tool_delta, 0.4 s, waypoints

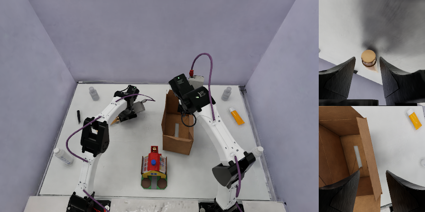R 136 690 454, 27 76 60, 95 -10 -30, 51. L -246 948 572, -24 94 23, 39 31 -86, 49. Camera 980, -1 83 56, 100 1 0

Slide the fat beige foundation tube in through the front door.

R503572507500497512505 L495501510499499499501
